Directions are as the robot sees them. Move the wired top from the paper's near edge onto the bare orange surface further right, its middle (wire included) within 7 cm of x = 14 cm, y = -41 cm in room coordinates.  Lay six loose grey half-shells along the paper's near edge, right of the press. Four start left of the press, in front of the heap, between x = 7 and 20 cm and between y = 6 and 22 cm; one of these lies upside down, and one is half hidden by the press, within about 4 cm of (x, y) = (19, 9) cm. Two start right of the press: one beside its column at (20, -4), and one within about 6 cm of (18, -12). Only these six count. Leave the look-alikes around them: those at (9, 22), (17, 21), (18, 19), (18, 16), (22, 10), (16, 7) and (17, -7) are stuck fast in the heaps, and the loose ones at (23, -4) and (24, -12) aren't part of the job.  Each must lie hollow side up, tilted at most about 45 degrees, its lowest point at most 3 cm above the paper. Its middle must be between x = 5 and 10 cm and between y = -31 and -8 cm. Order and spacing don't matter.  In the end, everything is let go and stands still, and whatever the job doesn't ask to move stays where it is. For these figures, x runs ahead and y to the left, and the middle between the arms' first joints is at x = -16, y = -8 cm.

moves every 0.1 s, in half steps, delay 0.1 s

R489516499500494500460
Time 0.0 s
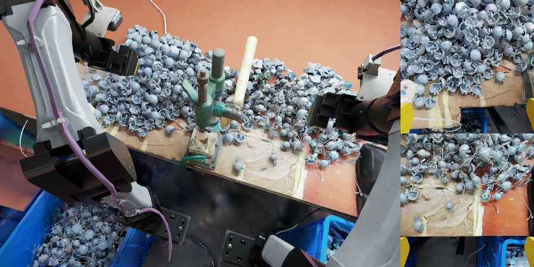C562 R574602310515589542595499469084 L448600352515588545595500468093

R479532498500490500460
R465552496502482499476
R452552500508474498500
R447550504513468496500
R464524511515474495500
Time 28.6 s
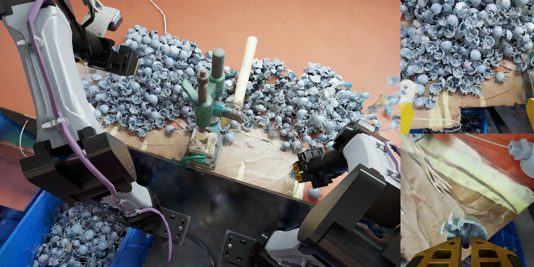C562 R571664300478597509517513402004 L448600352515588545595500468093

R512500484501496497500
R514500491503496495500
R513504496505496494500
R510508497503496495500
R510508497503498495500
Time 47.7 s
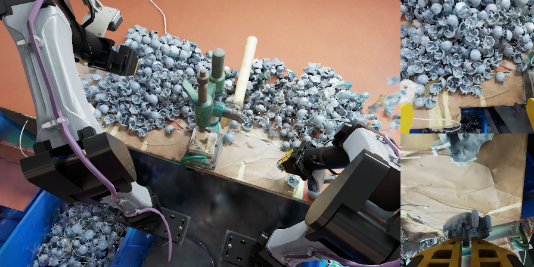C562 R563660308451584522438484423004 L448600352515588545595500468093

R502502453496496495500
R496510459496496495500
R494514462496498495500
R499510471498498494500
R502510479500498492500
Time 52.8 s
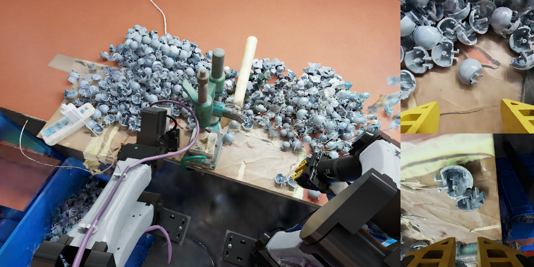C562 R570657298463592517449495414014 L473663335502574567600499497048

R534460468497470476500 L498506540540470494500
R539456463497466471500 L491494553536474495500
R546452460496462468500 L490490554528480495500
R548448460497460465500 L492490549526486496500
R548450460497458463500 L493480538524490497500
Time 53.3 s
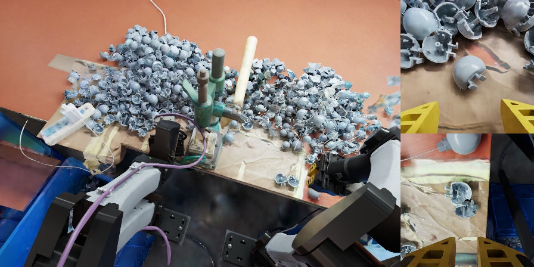C562 R577650293478597512467504406014 L474670338496568573600499506048

R548450458495458464500 L494476529522490497500
R550450459495458464500 L492476521518492498500
R553450460497458463500 L490482516512492498500
R553450462496458461500 L488488510510492499500
R553448462496456461500 L490490507508492500500
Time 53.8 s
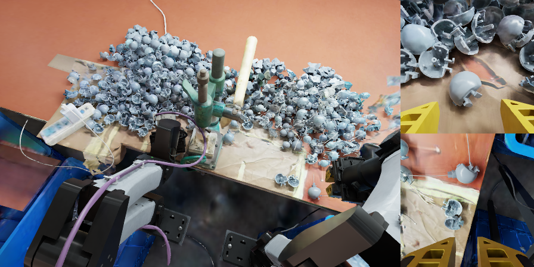C562 R585642285499600509495509401014 L475668341497564577600497506048

R557446467498456459500 L490490507508492500500
R561446468499456458500 L490490507508492500500
R562444470499456456500 L490490507508492500500
R564444476501456456500 L490490507508492500500
R557454488501466464500 L490490507508492500500
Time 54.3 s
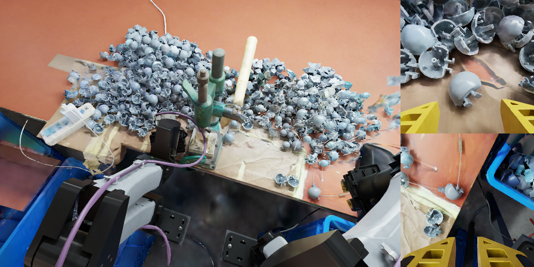C562 R591636278514599510519507402014 L475668341497564577600497506048

R556456493502470466500 L490490507508492500500
R555460495502474468500 L490492507506492500500
R555456495504476467500 L491494505504494501500
R552456498504478467500 L494496502
R545462503506484473500 L496500501
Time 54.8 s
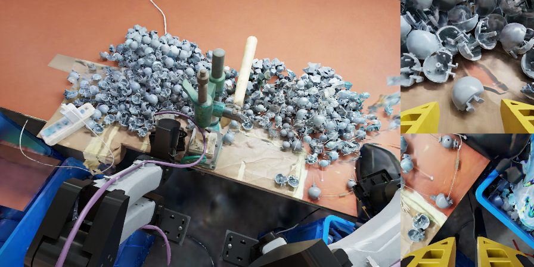C562 R595633275523596512534504406014 L474667342495562578600497508048

R544464505505486475500 L496500501
R542464506507488475500
R541464504507486475500
R543462503509486474500
R540466506508488479500
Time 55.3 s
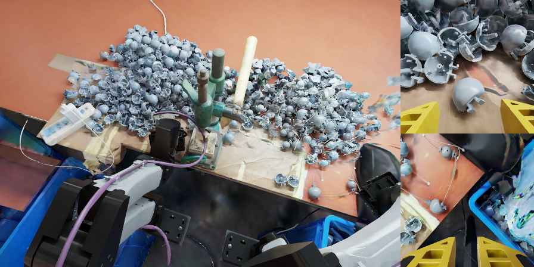C562 R598630273529595514541501409014 L474667342495561579600497509048

R535470510507492481500
R530474516508494485500
R530474516510496484500
R530474516510498484500
R528474516510498486500
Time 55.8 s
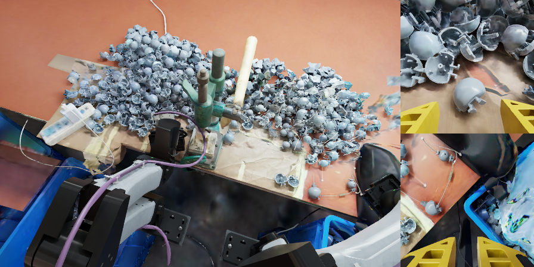C562 R599630272531594514544499410014 L474667342495561579600497509048

R528474514510498486500
R528474514510498486500
R528474514510498486500
R528474514510498486500
R528474514510500486500
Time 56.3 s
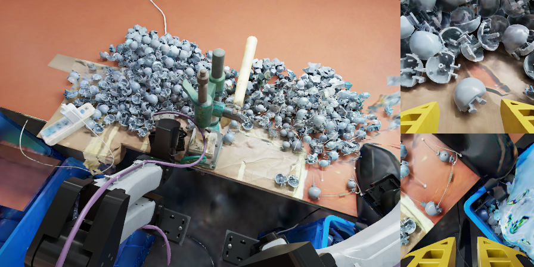C562 R599630272531594515545499410014 L473667342494561579600497509048

R523476514508500487500
R521476512507500489500
R520478510507500489500
R520478510507500489500
R520478510507500489500
R520478510507500489500
R518478511507500489500
R518478511507500489500
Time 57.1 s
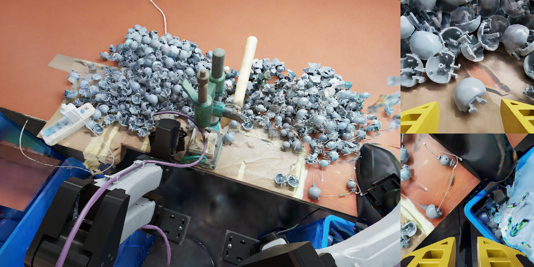C562 R600629273532593516545499410014 L473667342494561579600497509048

R518480511506500492500
R516480510506500492500
R516482510506500492500
R513484508505500494500
R513486508505500494500
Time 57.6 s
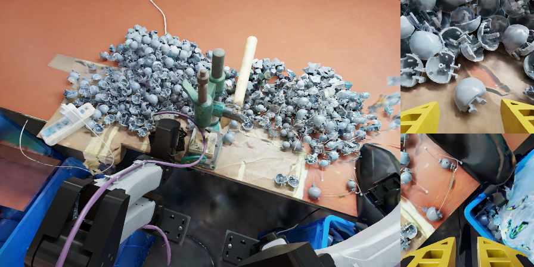C562 R601628273534593516545499410014 L473667342494561579600497509048

R513486508505500494500
R513486508505500494500
R513486508505500494500
R513486508505500494500 L499504504
R511488507505500494500 L499510509
R508494504 L498512513
R505498503 L502510518
L505500517506504498500
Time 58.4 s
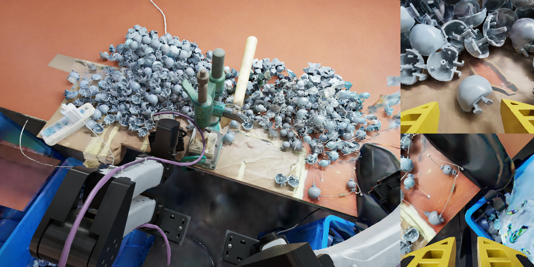C562 R602627274536592518545500411014 L472670343492563577599498512048

L510498518506506498500
L510498518506506498500
L509500516504506499500
L511500515504508499500
L512498517506508498500
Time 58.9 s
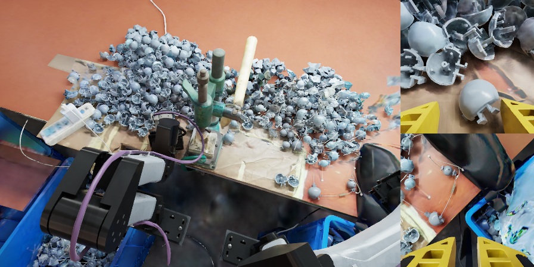C562 R602627274536591518545500411014 L471672345491563577599498513048

L512500517504508499500
L511502515504508499500
L512496513504510499500
L514492512504510499500
L514492510504510501500
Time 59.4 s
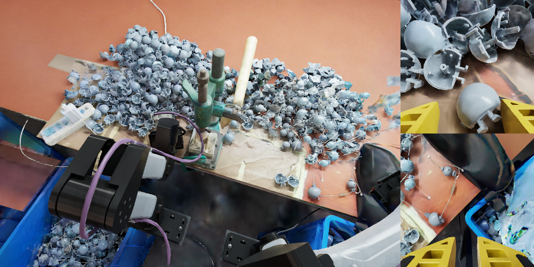C562 R602627274536591518545500411014 L471673346492562578599497513048

L513494508503508501500
L513494507503508501500
L512496505500508500500
L512496505500508500500
L512496505500508500500
L512496505500508500500
L512496505500508500500
L512496505501508502500
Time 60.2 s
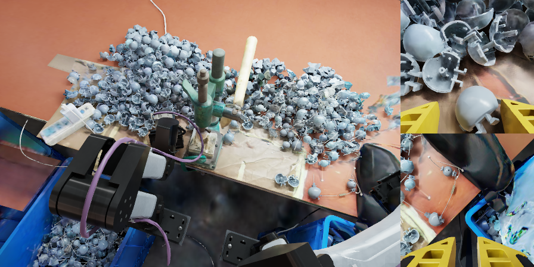C562 R602627274536591518545500411014 L472673347492562578599496512048

L510496505501506502500
L508494504
L506494505
L506494505
L506494505
L506494505
L506494505
L508494506
L508494504
L506494505
L506494505
L506494505
L506494505
L506494505
L506494505
L506494505
L506494505
L506494505
L506494505
L506494505
L508494504
L506494505
L506494505
L506494505
L506494505
L506494505
L506494505
L506494505
L506494505
L508494504
L506496505
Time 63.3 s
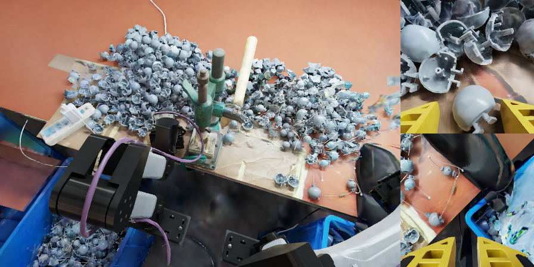C562 R602627274536591518545500411014 L472673347493562578599497511048

L504494505
L502494506502502499495
L504494505502502499495
L504494505502502499494
L504494505502502499494
L504494505502500499494
L504494505502500499494
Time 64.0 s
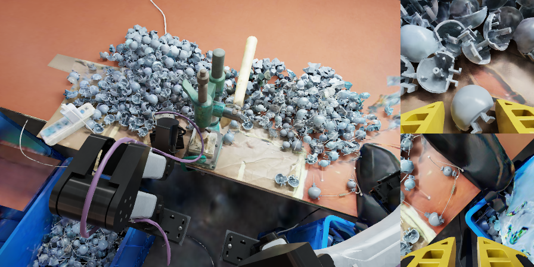C562 R602627274536591518545500411014 L472673346494562578599497510037

L504494505502500499494
L502494506502500499494
L500494506502500499494
L502494506502500499495
L502494506502500499495
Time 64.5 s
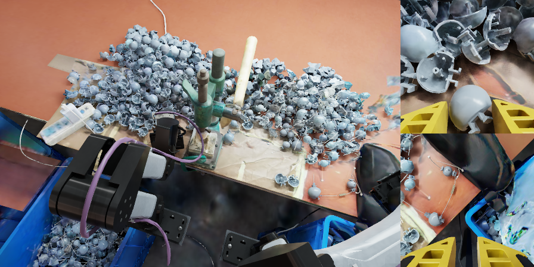C562 R602627274536591518545500411014 L472673346494562578599497510033

L504494505502500499507
L504494505
L502494506
L502494506
L502494506
L502494506
L499494504
L502494506
L504494505
L504494505
L502494506
L500494506
L500494506
L501494504
L501496504
L501496504
L501496504
L501496504
L501496504
L501496504
L501496504
L501496504
L501496504
L501496504
L501496504
L502488499
L501478496
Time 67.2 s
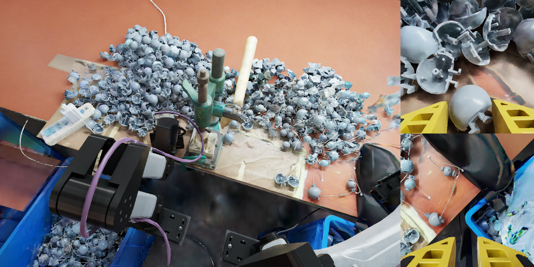C562 R602627274536591518545500411014 L473673347494562578599497510033

L499466490
L498460486
L497460478
L497462471492500502500
L498472454490508514500
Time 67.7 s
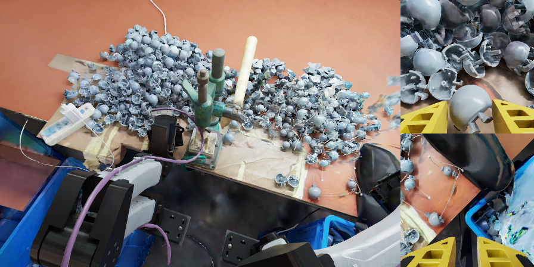C562 R602627274536591518545500411014 L473662346495557582599495509033

L498482442485516526500
L497494430482526537500
L491498423483528545500
L490498421482530550500
L490500421483532553500
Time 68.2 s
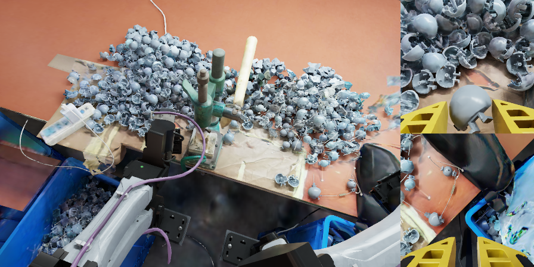C562 R602627274536591518545500411014 L474655335501556583599510493033

L489502424482532556500
L488502428482530556500
L490500434484530557500
L490502440484528557500
L492500448489526558500
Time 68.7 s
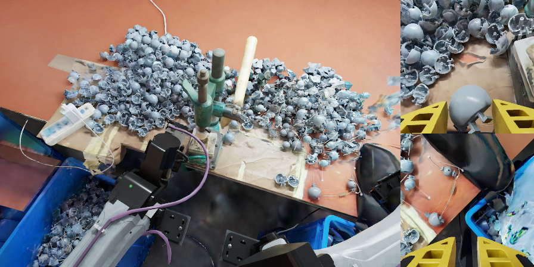C562 R602627274536591518545500411014 L478652323505561579588535467033

L490498455493522557500
L493496464495520556500
L492500473495516558500
L495500483497514558500
L501498489502514554500
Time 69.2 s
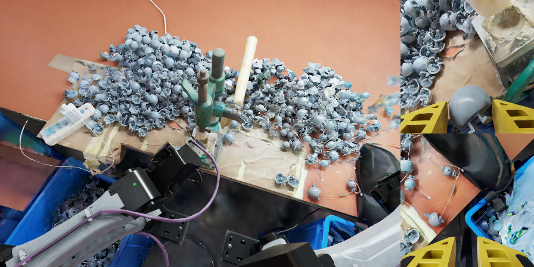C562 R602627274536591518545500411014 L483653315504567574561558445033

L506496494503514549500
L511494496505514549500
L515492500504516547500
L516492499506518546500
L516490499507520548500
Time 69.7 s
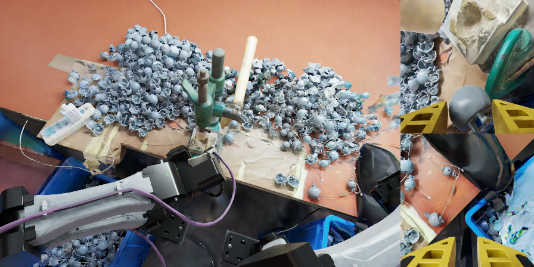C562 R602627274536591518545500411014 L489654313496569572532569436033

L518490498505524551500
L519490500506526553500
L519492500504526553500
L518492498505528555500
L518490498505530555500
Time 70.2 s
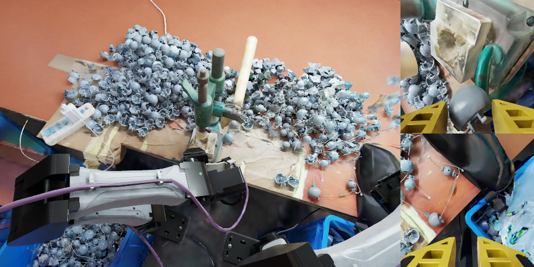C562 R602627274536591518545500411014 L497656312490569572501572431033

L518490497505530557500
L516492497504532560500
L515492500505532561500
L515492500505532561500
L515492500505532563500
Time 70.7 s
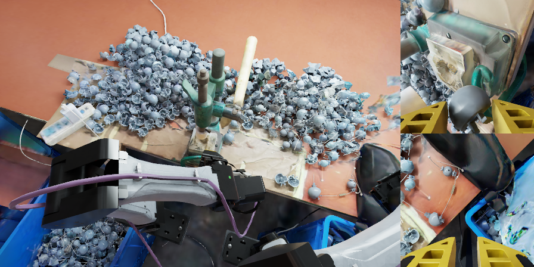C562 R602627274536591518545500411014 L505657310486567573469567432033

L515492500505534563500
L511492503504534566500
L509494503504534566500
L510496505505534568500
L510496505505536568500
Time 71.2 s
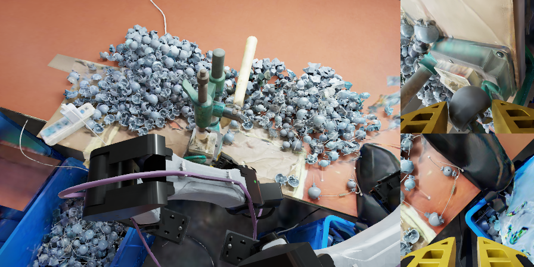C562 R602627274536591518545500411014 L513659310482565574440552440033

L509498508505536570500
L509498510507536569500
L508500512508536571500
L509500514506538572500
L511500515506538572500
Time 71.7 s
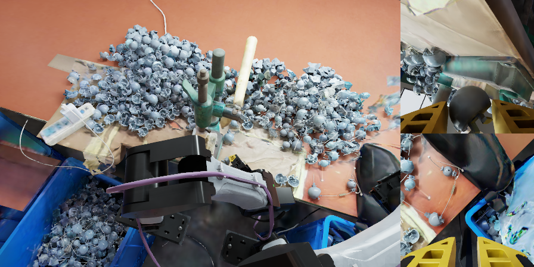C562 R602627274536591518545500411014 L520662311479560577415527456033

L514500517505538570500
L514504517506536567500
L514506519506536565500
L506510519507530555500
L500512521507522544500
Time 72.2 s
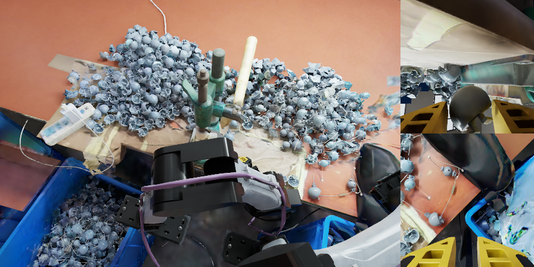C562 R602627274536591518545500411014 L525665313478555580404503472033

L493512519509516535500
L490508516509512529500
L486508517510508524500
L481508519509504522500
L475512520509504522500
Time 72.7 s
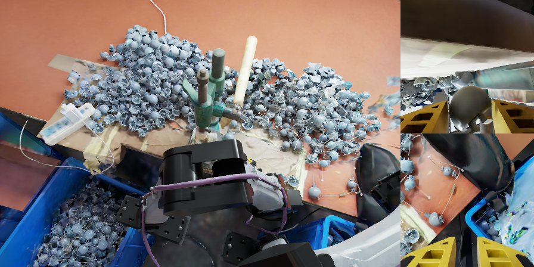C562 R602627274536591518545500411014 L527668314480554582402497478033

L472514519509502522500
L471512515509502520500
L468508512507502523500
L466504511507502523500
L465502509507502523500
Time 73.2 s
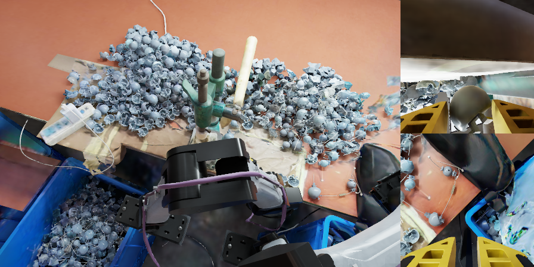C562 R602627274536591518545500411014 L528669315481554582402498479033

L463502509507502523500
L463502509507502523500
L465502509507502523500
L465500509509500522500
L465500509509500522500
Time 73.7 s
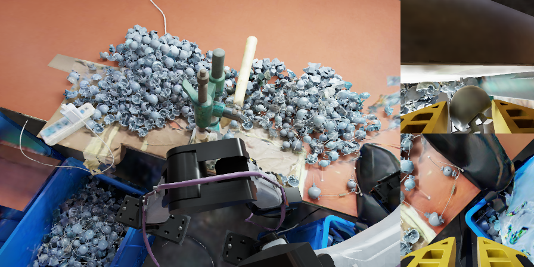C562 R602627274536591518545500411014 L528670315481554582402497479033

L465500509509500522500
L465500509509500522500
L465500509509500522500
L465500509509500522500
L466500506507500521500
L472496505503500518500
L482494502501500510500
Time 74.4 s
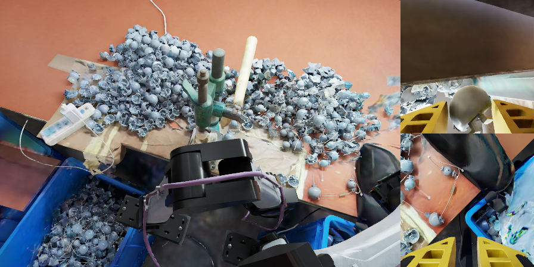C562 R602627274536591518545500411014 L526670316478550584402492480033

L486496502500500508500
L487496500500500506500
L489496499500500506500
L489496499500500506500
L489496499500500506500
L489496499500500506500
L489496499500500506500
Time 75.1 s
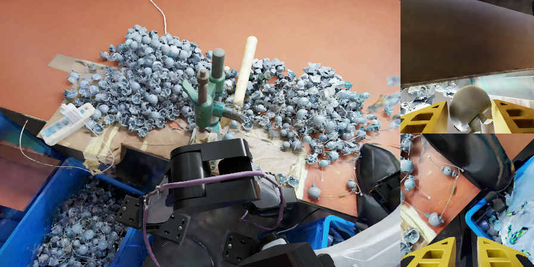C562 R602627274536591518545500411014 L525670316478549584403491480033

L491496499
L494498500
hold
hold
hold
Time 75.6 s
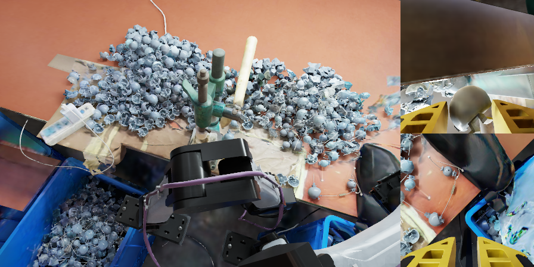C562 R602627274536591518545500411014 L524670316477549584403488480033

L498506501
L498512501
L500516500
L503520501
L506518500501500497514
L507512502501500496510
L509508501500500494505
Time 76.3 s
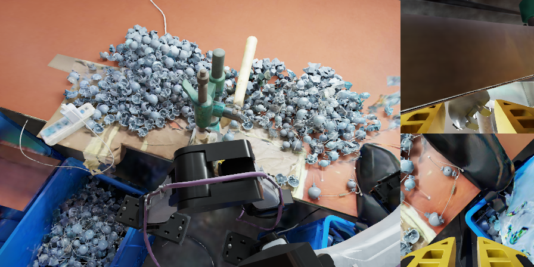C562 R602627274536591518545500411014 L523671316475548584403485480044

L511508501500500492500
L511506501500500492500
L511506501500500492500
L511506501500500492500
L512490492500500494500
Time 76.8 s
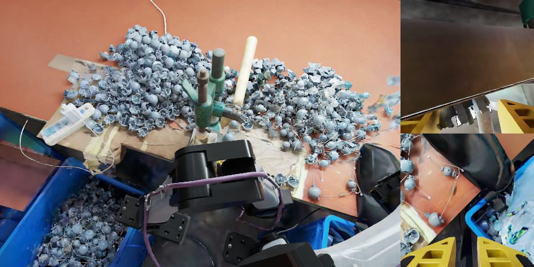C562 R602627274536591518545500411014 L522672316475548584403485479043

L514472485500500494500
L504442474496496489500
L497414465493492479500
L474392458487486464500
L451388457478480457500
L431402461474476456495
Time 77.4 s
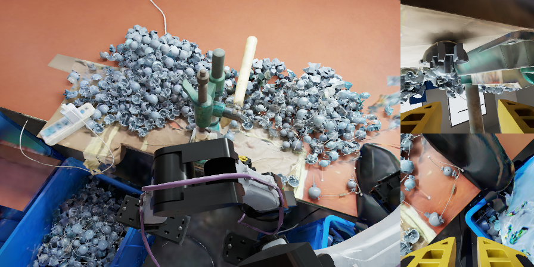C562 R602627274536591518545500411014 L520657313477553582403498475043

L415422464471474461495
L413452471470472463494
L416472478469472462494
L420498492470468459494
L428514497472468458494
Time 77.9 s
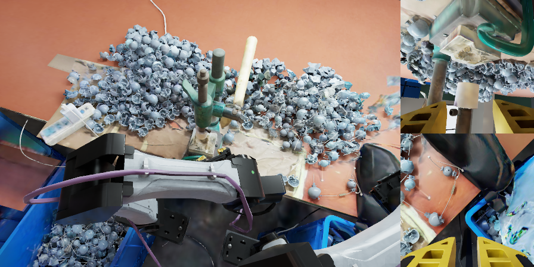C562 R602627274536591518545500411014 L503644310480568571411518459033

L440530504474470456494
L452538509474472451494
L466540513477476446494
L478536515480480441494
L487534519483484440500
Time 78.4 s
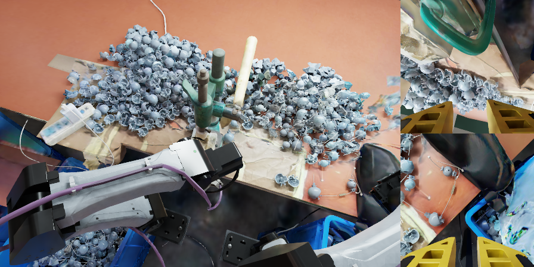C562 R602627274536591518545500411014 L484650313478580556431528433022

L493532525485486440500
L497530530487490439500
L499524538491492438500
L503520543495494437500
L505514549501498437500
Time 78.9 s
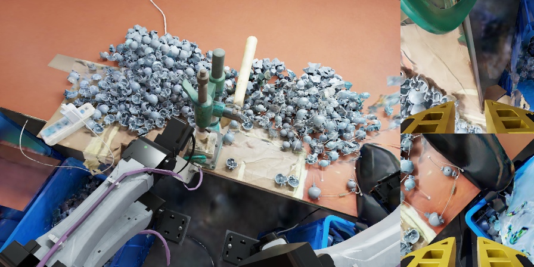C562 R602627274536591518545500411014 L469659314486591538462531413021

L506510559506500439500
L505506568509502443500
L511498589506508454500
L513486607508512466500
L521460634513518481500
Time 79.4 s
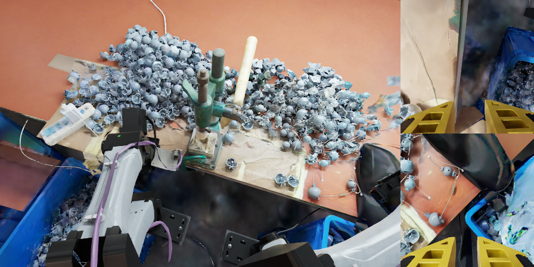C562 R602627274536591518545500411014 L462667319505598520483520404021

L520444651517520495500
L522444642517518501500
L524452629511518507500
L520462609507516510500
L519466593503514510500
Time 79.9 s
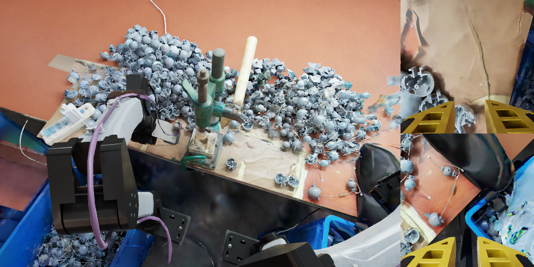C562 R602627274536591518545500411014 L463662339503598518475518405021

L517470574502512508500
L518474557503510503500
L518486545504508501500
L518496536506508498500
L520502536507508496500
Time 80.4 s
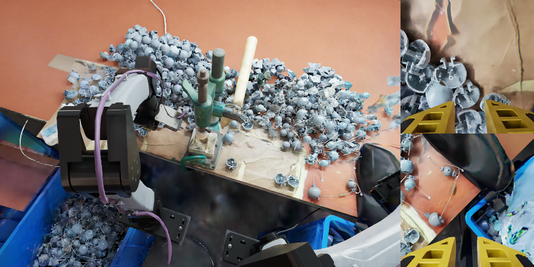C562 R602627274536591518545500411014 L462662346497599513471512405021

L520498538509508495500
L521496540513508494500
L522496543515508493500
L523498545515508493500
L523500545517508493500
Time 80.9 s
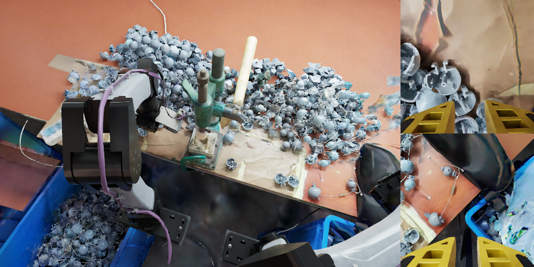C562 R602627274536591518545500411014 L462664345496599509471508405021

L523496545517508493500
L524490543518508492500
L523490541517508493500
L523490539517508493500
L525490538517508493500
